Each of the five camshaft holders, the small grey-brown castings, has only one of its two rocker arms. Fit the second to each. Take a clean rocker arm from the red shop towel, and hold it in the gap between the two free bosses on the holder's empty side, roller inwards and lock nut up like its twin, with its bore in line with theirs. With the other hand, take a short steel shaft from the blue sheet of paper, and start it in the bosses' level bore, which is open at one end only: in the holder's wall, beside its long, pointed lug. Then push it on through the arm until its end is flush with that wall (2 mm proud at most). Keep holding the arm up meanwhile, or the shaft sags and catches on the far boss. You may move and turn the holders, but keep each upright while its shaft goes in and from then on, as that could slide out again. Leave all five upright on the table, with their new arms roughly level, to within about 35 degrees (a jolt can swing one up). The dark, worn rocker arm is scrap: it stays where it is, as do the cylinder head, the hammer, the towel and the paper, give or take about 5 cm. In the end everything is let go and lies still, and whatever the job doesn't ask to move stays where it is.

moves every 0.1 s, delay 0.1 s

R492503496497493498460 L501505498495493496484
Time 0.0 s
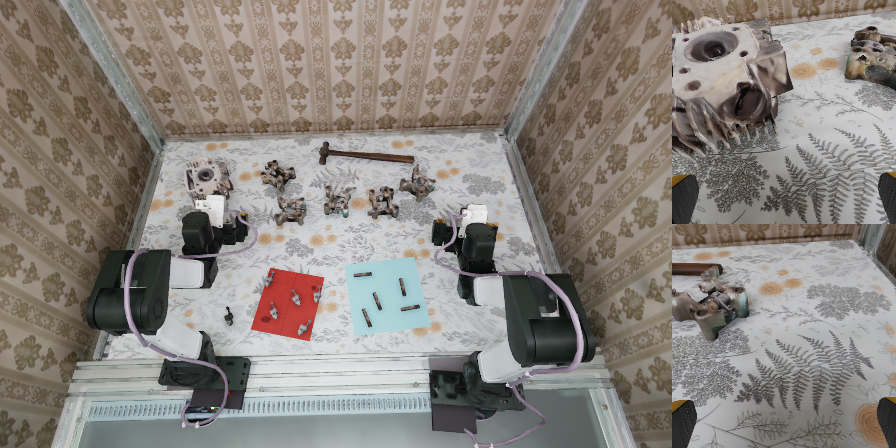C558 R574713382509542590600499490093 L416715391497542591600508500093

R484507493494487496460 L502510496490487493484
R467511483490472492460 L512510496483475486492
R453512475486459489472 L520503500479464481500
R440512467484447486481 L529493503477453476500
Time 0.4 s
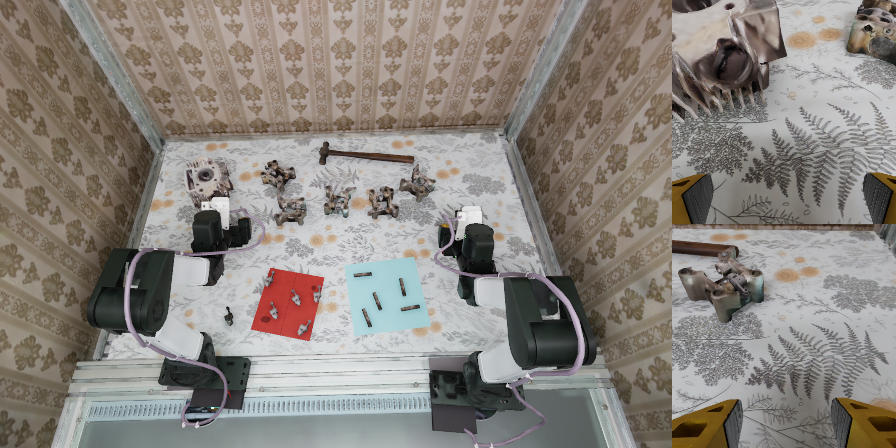C558 R568715379496548588599493508032 L423720391491557582599499511078

R432514461481440484494 L531494499472446474500
R428513460480436483500 L531504492466441473500
R426509459480434484500 L529516482460441473500
R426508456480433485500 L529518476457441474500
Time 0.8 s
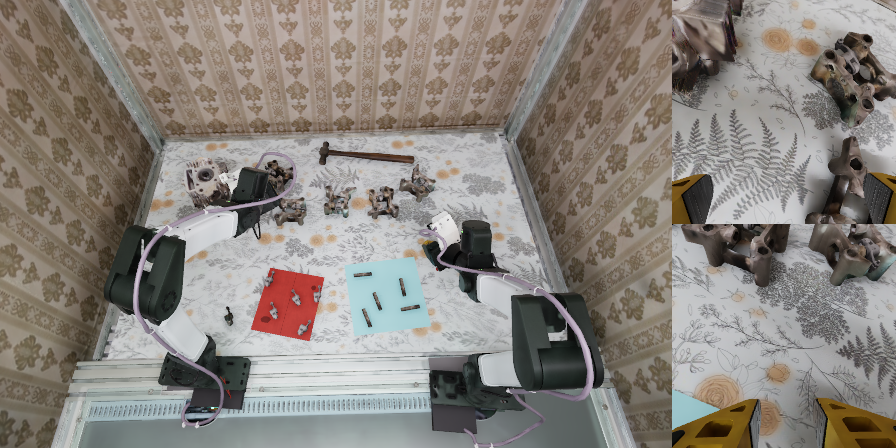C558 R549718371462566565578484561027 L440713401482577561580476555078

R430512452478434484500 L533513475457442474500
R438516451477439485500 L535509475460448475500
R446514452478445486500 L534508473462453476500
R458511457481455489500 L527508471465462481500
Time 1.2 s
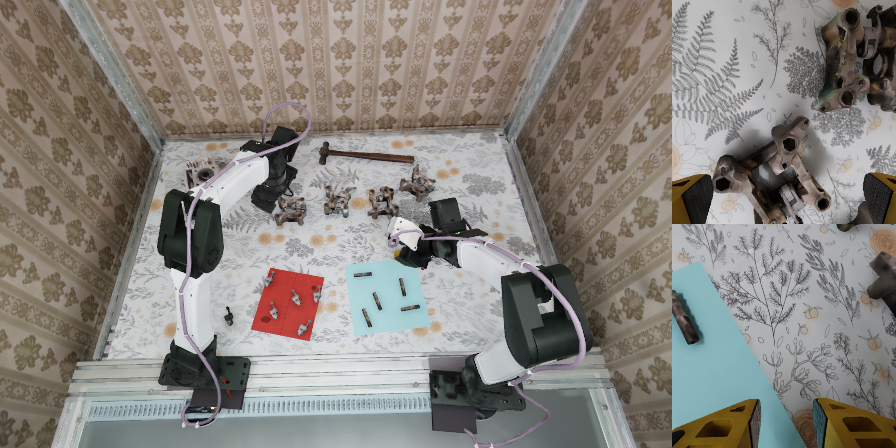C558 R526720363448583521520488597027 L456713406489596525533480592078

R466508461483462491500 L523507473469468484500
R477505468486473495500 L514507474476478490500
R483502474488481497500 L507506477481484493500
R491500479491488499500 L500505479485490497500
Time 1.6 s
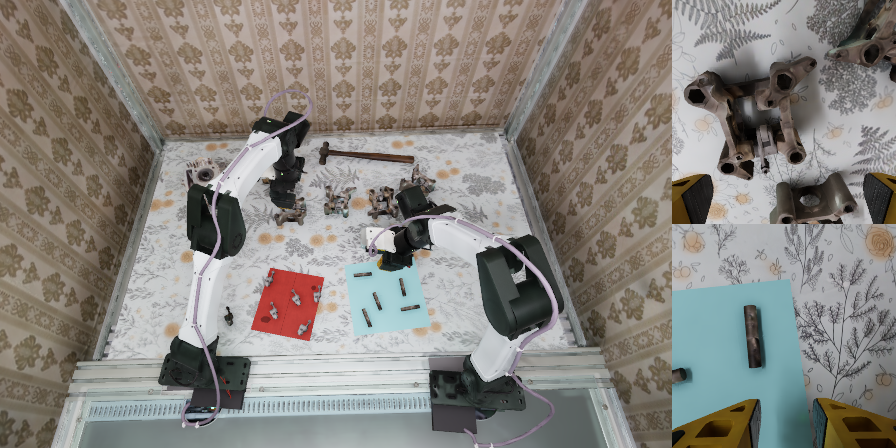C558 R519722359451587503496494600027 L462713405499599510513490599078

R494499483492492500500 L497504483488493499500
R496498485493495501500 L495506485490495501500
R496498487493496501500 L494507485490497502500
R495498488493497501500 L494507487491497502500
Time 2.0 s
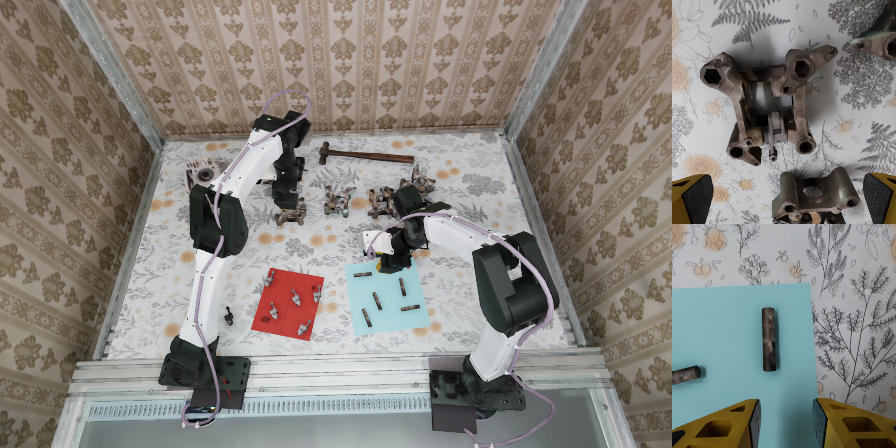C558 R518722357452588500492495600027 L463713404500600507509493599078

R495498488493497501500 L494506488492498502500
R496499489494497502500 L494505488493498502500
R498499491495498501500 L495503490494499501500
R499500494497499501500 L497501494497499501500
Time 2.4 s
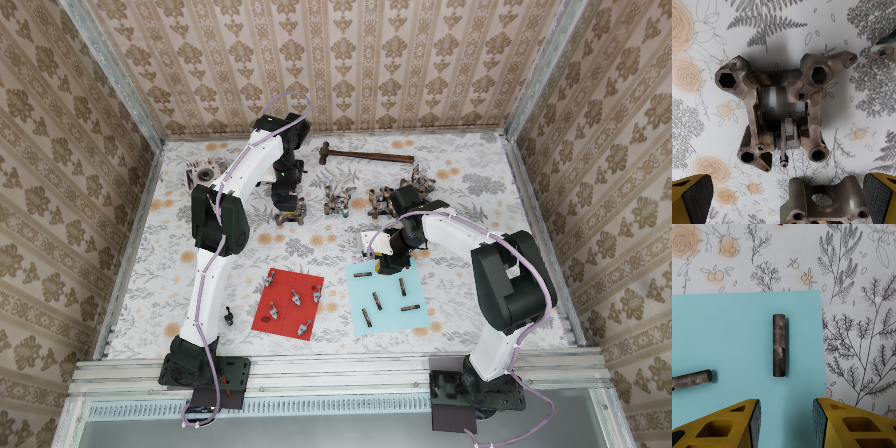C558 R517722355451587495489500599027 L462714402499600502507498600078

R499500498 L498501497
hold
hold
hold
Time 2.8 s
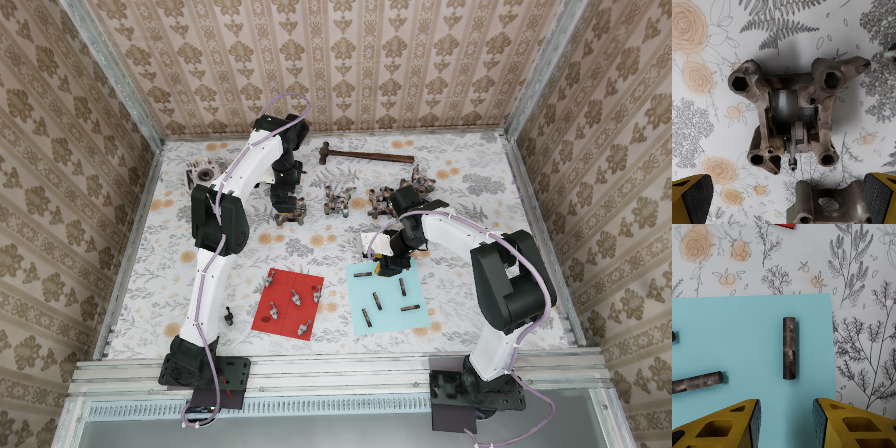C558 R517722354451587493488502599027 L461715401498600499506501600078

R498505501 L499506501
R495509501 L498512501500499500500
R491517501 L496522503500498500500
R487523503501502500500 L495529508502496499500
R489526505502503500500 L497528512504496498500
R492527505502504500500 L500525514506497498500
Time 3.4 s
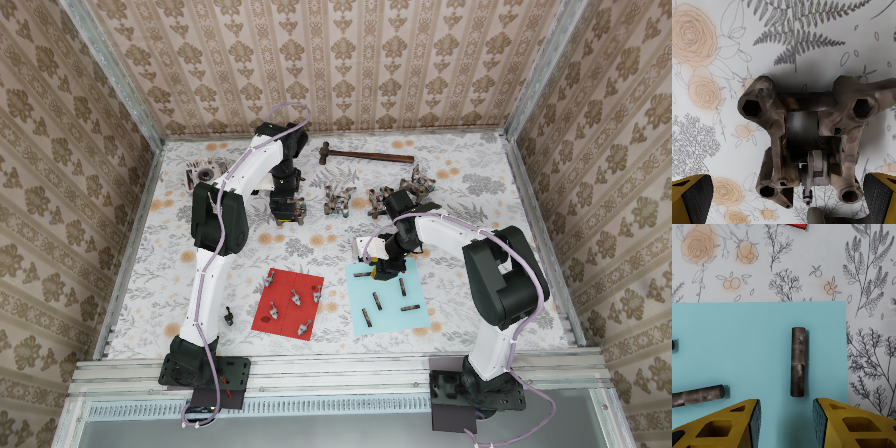C558 R514727353452587490486504599027 L459723399497600494503506600078

R496522507503505500500 L503518514506499498500
R498518508503504500500 L505516513506500498500
R500515507504504500500 L504517511505500498500
R501514506503504500500 L504520510504500498500
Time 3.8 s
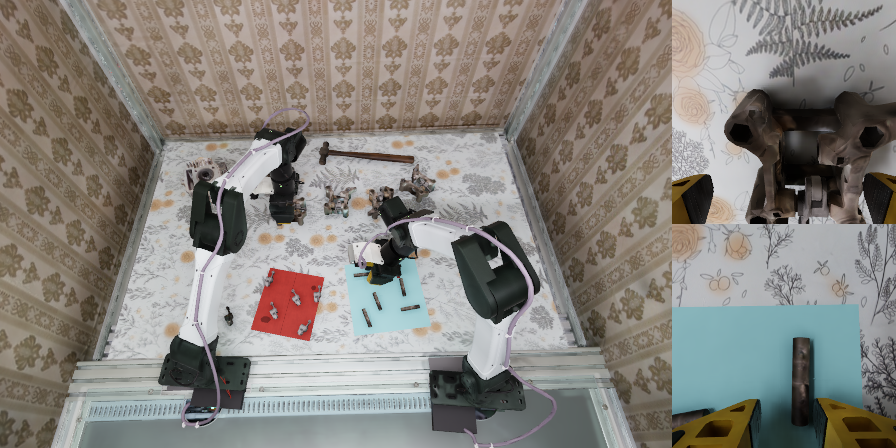C558 R513732353452587490487504599027 L458725399497600496502504600078

R501511505503504500500 L504519510504500498500
R501508505502503500500 L504519510504500499500
R501506505502503500500 L503512508503500499500
R502506504502503499500 L503506508504500499500
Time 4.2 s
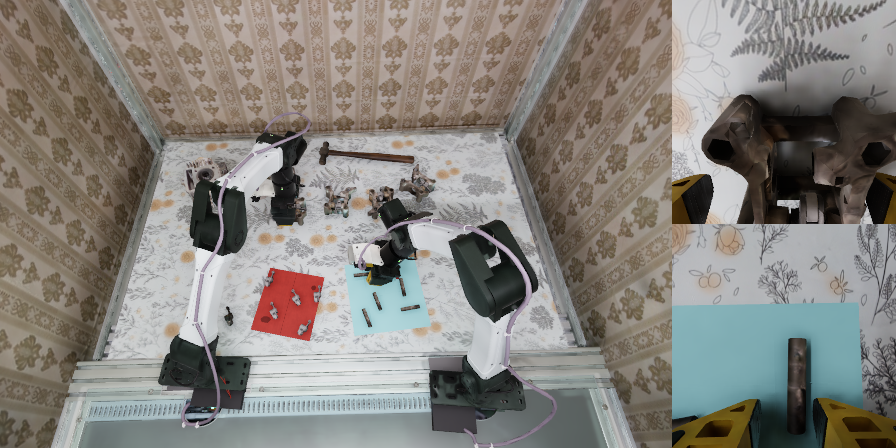C558 R512733353451587491487503599027 L459729401498600497502503600078

R502505504502503499500 L503505506503500499500
R502505504502503500500 L502505506
R502505503502503499500 L502503505
R502504503501503499500 L501502503
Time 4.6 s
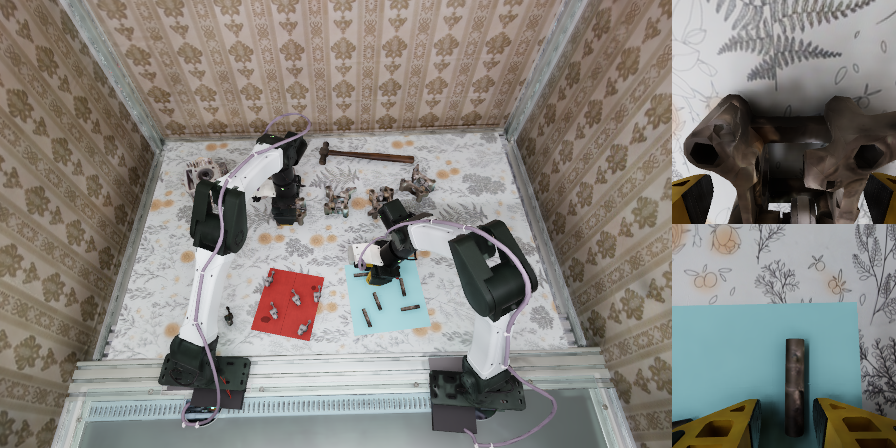C558 R512734353451587492488502599027 L459730402499600499502501600078

R502502503 L501502501
R502501503
R502501501
hold
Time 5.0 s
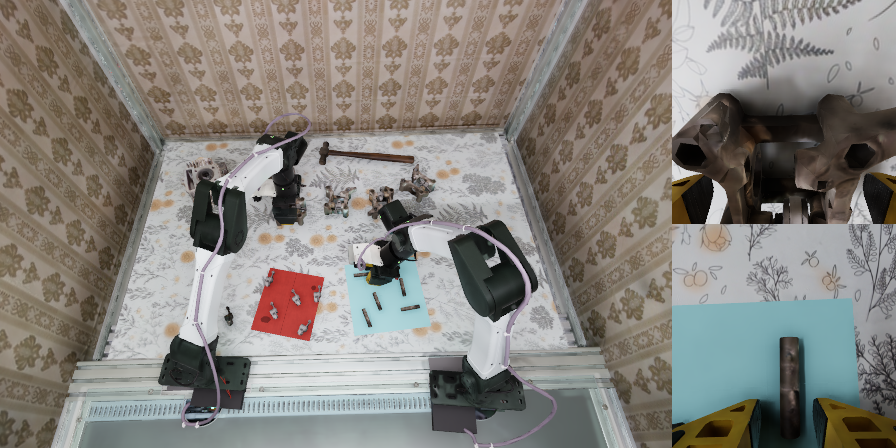C558 R512735354451587494490501599027 L460730403499600500502500600078

hold
hold
R501500499500500500473 L500500499500500500460
R501500499500500500474 L500500499500500500460
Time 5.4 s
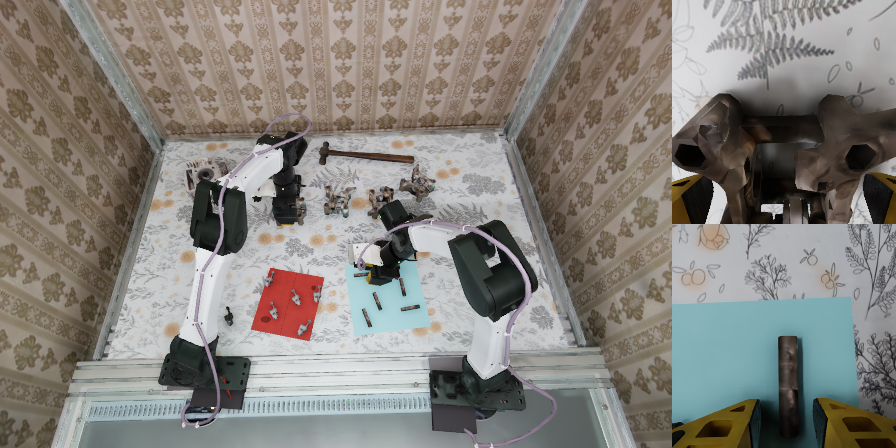C558 R512735355451587494490501599011 L460730403499600500502500600060

R501500499500500499490 L500500499500500500460
R502500499499500499492 L500500499500500500460
R502500499499500499492 L500500499500500500460
R501500499500500500492 L500500499500500500460
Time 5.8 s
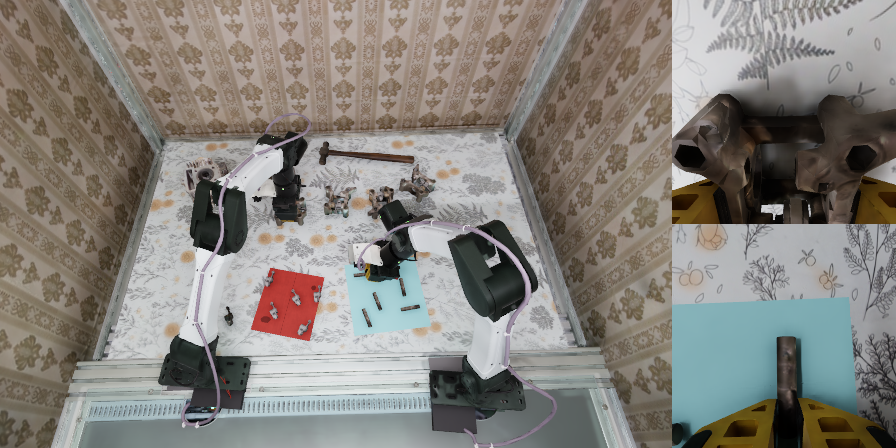C558 R512735355451587494490501599009 L460730402499600500502500600053

L500498499
L499496498
R501498499 L501491498499501500490
R501497499499499499492 L503486497
R501492499499500499492 L505474497500506500490
R501488500499501500492 L506461497501511500490
R500478501500510501492 L509460495502527499490
R500469503501519503492 L512464491503543499490
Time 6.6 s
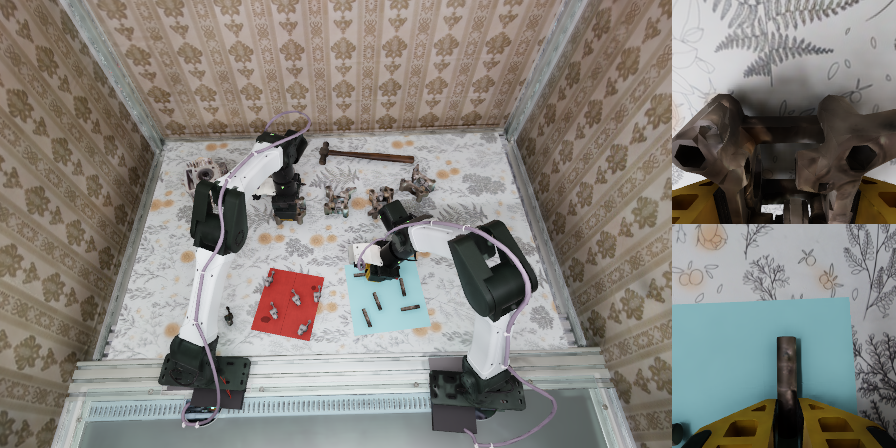C558 R513734354451587496494502600009 L460727402499600500513500599053

R501465500503537507492 L513472484502555499490
R501466499506550511492 L513472481503560499490
R499471498507555513492 L513469481504563498490
R495472505509555514492 L515463486507564496490
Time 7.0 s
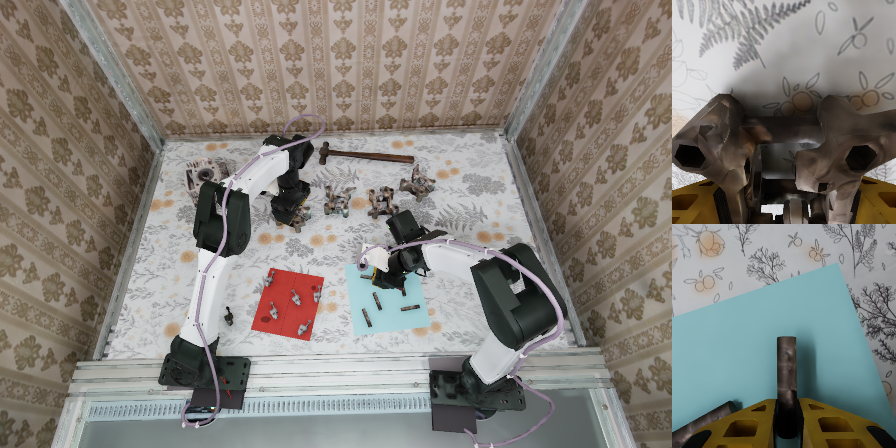C558 R518730347453587513530503595009 L462730395496600494555507583053

R492472513511548514492 L517461490508564494490
R492473515511541513492 L518463490508564494490
R492475517510530511492 L517465491508564494490
R492477516510521510492 L517466491508564494490
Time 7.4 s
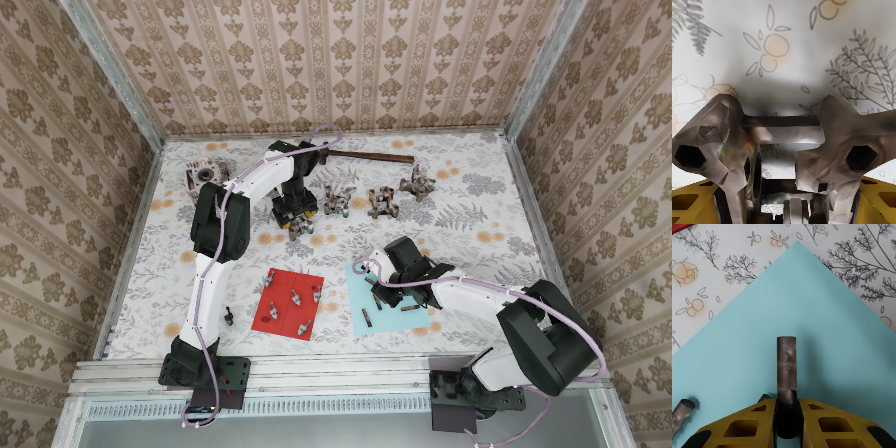C558 R519728344459585533564501577009 L466728389496600493592506539053

R491478517509513509492 L516466491508563494490
R491479515509508508492 L516466492508562493490
R489479515509504507492 L516467493508558493490
R488479514509502507492 L516467495508555493490
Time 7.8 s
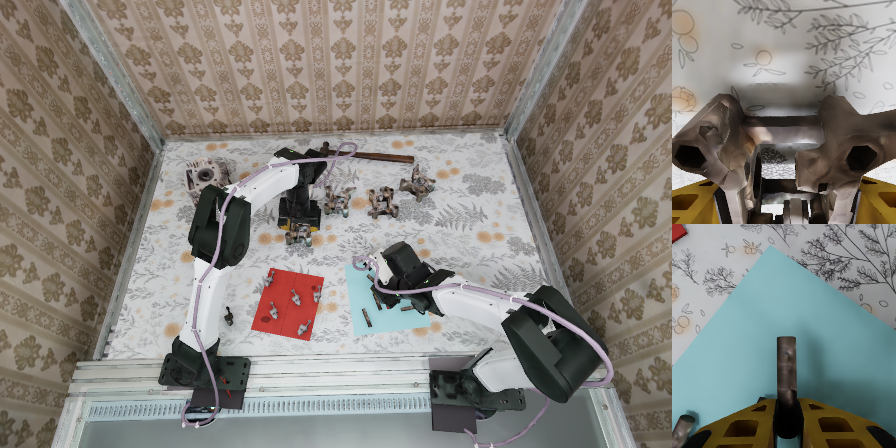C558 R519728345461584538572502569009 L469728383496600493599502484053

R488479513509501507492 L516468496508550493490
R488479513509501507492 L516468497508546493490
R489482512508500506492 L515473499509541493490
R492487509506500504492 L514478500509536493490
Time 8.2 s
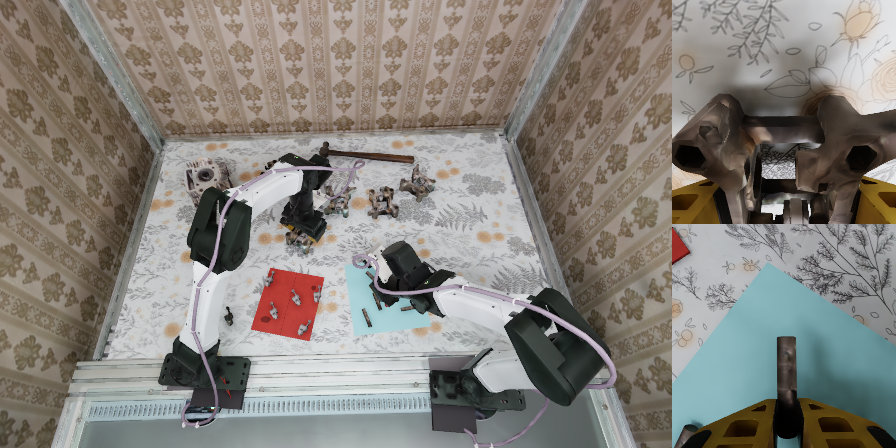C558 R517724347458580543572501569009 L472728379496600493581499441053

R495492506504500502492 L513487503509526493490
R497495504 L512493507509518494490
R498497503 L510493509508511494490
R499498502 L508498509507508495490
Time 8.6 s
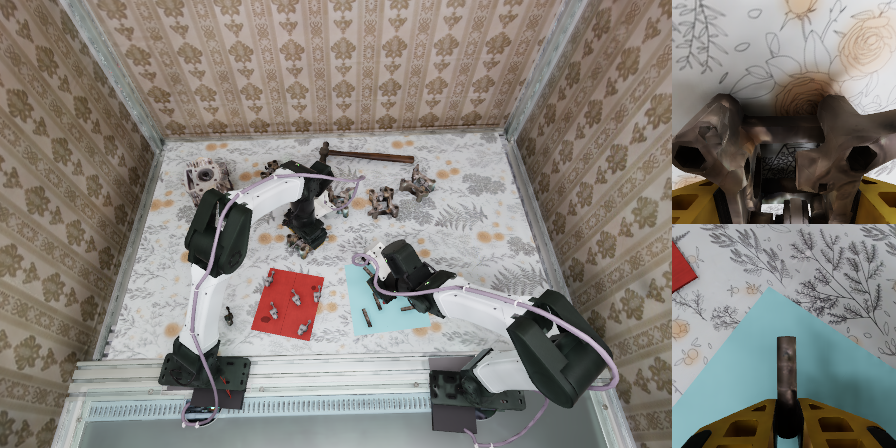C558 R516723348457579545573500569009 L472730378497600495573499431053

L506499507505506496490
L504501506503505497490
L504501506503505497490
L504501506503505497490
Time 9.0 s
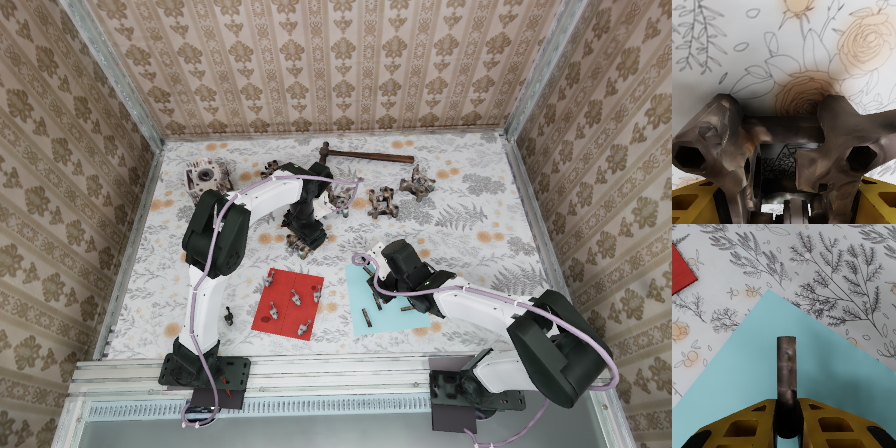C558 R516723348457578545573500569009 L472730377497600496572499431053

L505501505503505497490
L506501505502505497490
L506501505502505497490
L506500505502505497490
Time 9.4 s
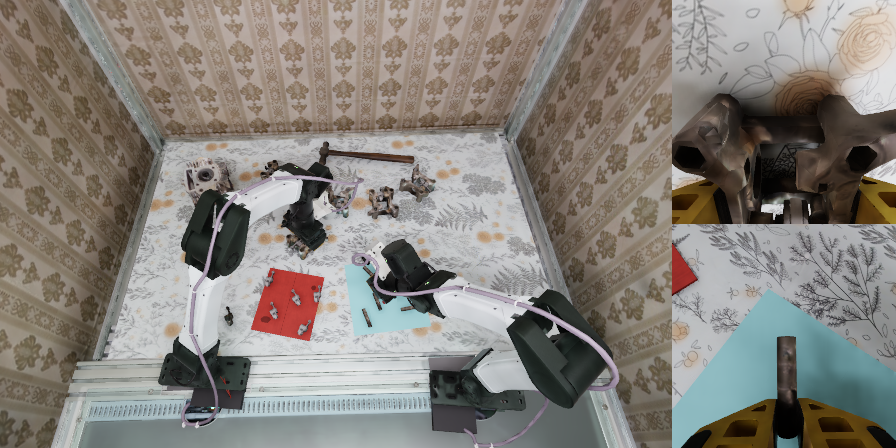C558 R516723348457578545573500569009 L472730377498600496572499431053

L506500505502505497490
L506500505502505497490
L506500505502505497490
L506501505502504497490
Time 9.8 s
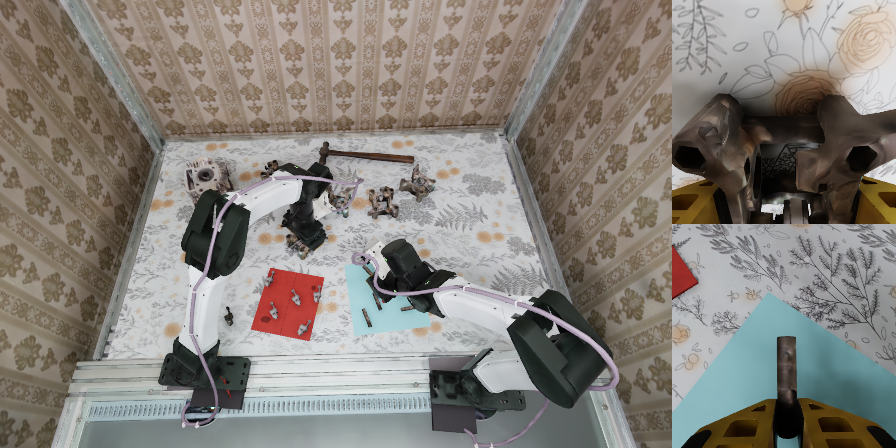C558 R516722348457578545573500569009 L471730377497600496571499430053

L506500505502504497490
L506500505502504497490
L506500505502504497490
L506500505502504497521
L506500505502504497521
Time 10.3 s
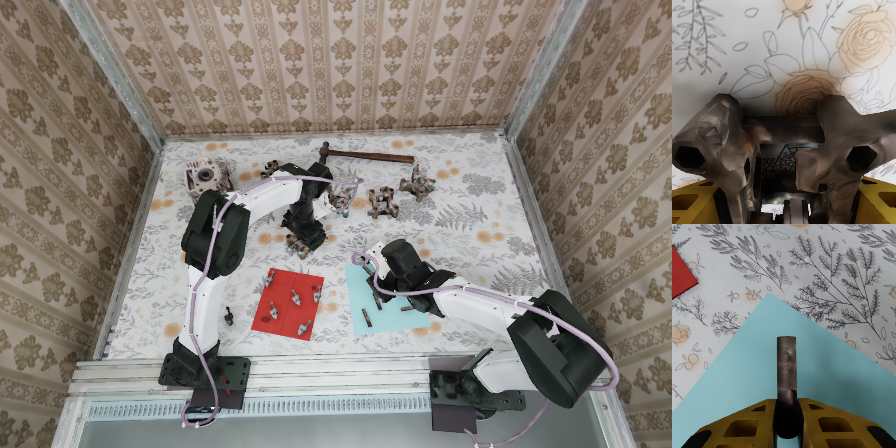C558 R516722348457578545573500569009 L471730377497600496571499429054

L506500505502504497519
L505498503
L502498501
L502498501
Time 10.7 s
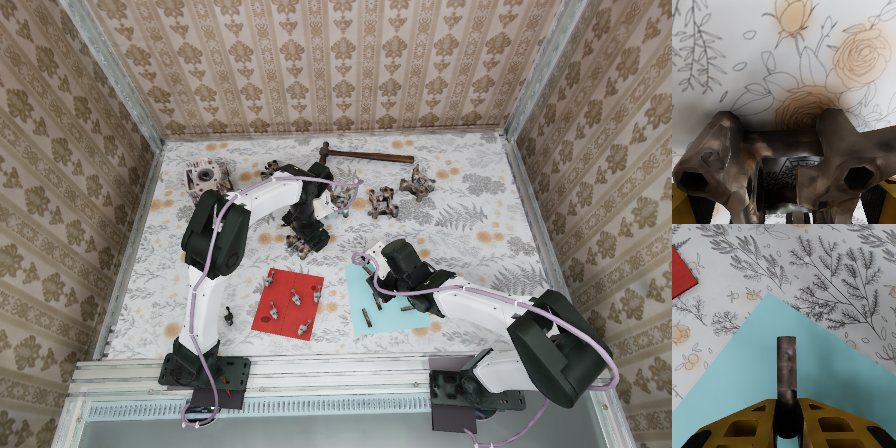C558 R516722348457578545573500569009 L473731379500600499569499427073

L501498501
L502496500
L501495500
L501489499
L500484499499499500500
L500475498
L498467498
R496500504 L494454494500494501500
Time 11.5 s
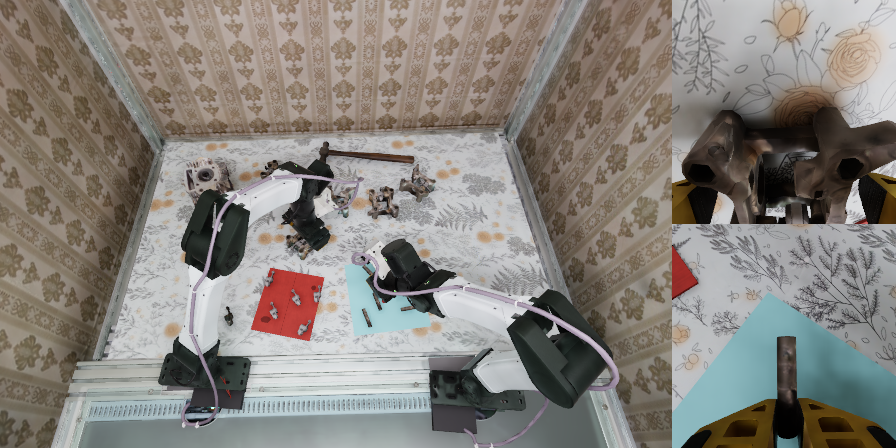C558 R516722348457578545573500569009 L474728380501600499568498427073

R491500509 L490442489500489500500
R479502520499499500492 L473456472501474500500
R470506527498498499492 L458473456503461499500
R465508531498497499492 L447493444502455500500
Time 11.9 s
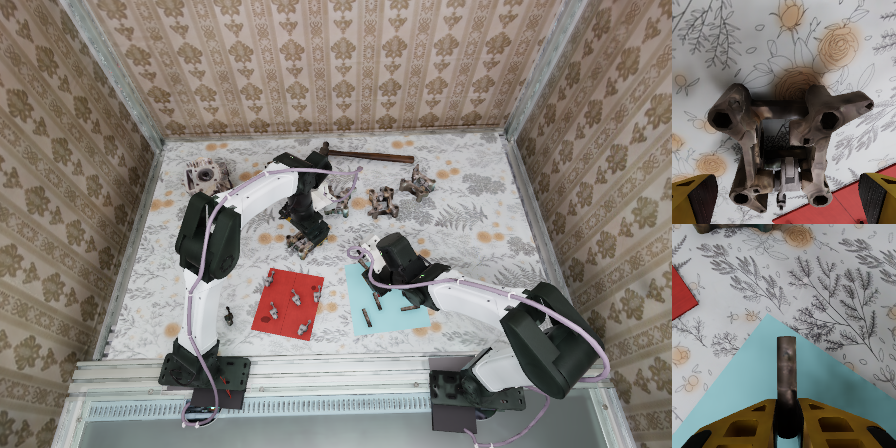C558 R511722354457578545572500569009 L469719372501600497577498437073

R463506531499497499492 L450505450503454500500
R467506526 L463508466505460499500
R470508521498498499492 L470506475506466499500
R477512512497498498492 L480501487506474499500
